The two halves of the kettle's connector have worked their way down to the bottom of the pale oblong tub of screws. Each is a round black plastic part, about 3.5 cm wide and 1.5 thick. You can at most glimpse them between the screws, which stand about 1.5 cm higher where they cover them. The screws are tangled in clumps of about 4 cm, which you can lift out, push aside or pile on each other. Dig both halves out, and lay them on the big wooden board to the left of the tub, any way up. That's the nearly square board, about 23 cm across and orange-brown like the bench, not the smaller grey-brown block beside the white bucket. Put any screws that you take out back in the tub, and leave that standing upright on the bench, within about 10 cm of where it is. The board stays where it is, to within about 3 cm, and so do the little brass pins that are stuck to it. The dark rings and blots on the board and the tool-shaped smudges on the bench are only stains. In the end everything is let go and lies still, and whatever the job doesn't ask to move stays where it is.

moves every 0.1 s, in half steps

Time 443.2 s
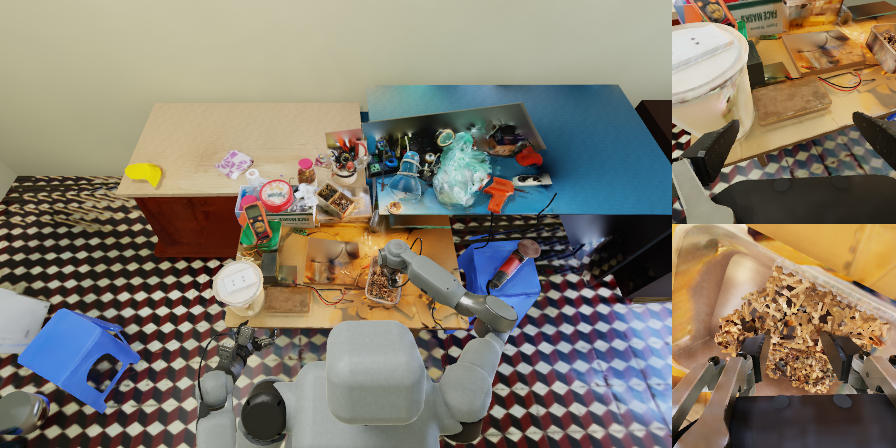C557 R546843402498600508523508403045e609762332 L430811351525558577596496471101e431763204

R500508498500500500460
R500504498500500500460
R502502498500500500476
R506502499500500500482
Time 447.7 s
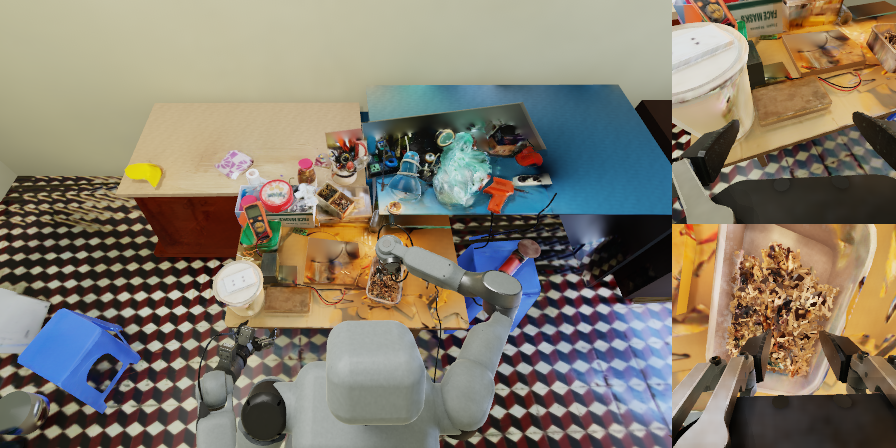C557 R547835400512599505599488506049e610740343 L430811351525558577596496471101e431763204

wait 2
R502518502
R504532501
R508538497
R505524495e492474512
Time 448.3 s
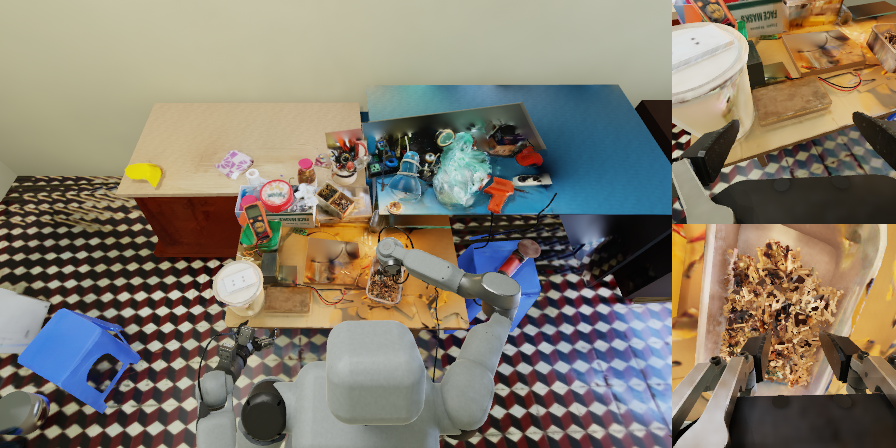C557 R547840400511599505599488506049e609741342 L430811351525558577596496471101e431763204

R502520498e490464516
R509514507
R507516505
R504516501
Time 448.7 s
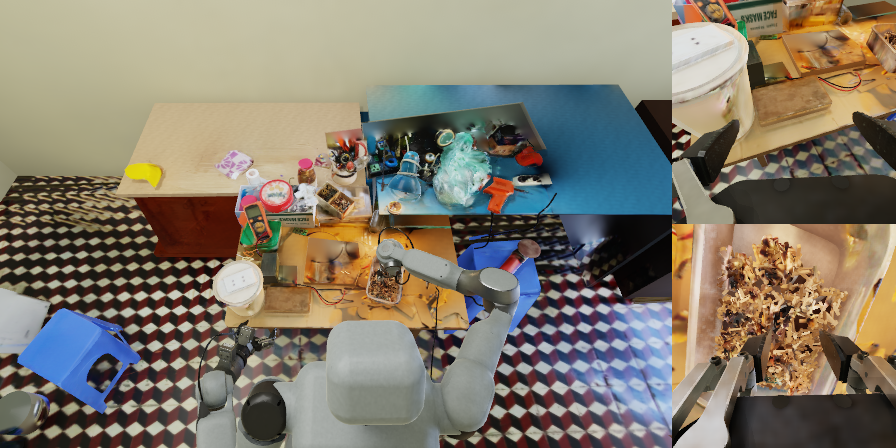C557 R548842401512599505599488506049e608737344 L430811351525558577596496471101e431763204

R502514498e493488507
R502514498e491484510
R505512503
R503512504
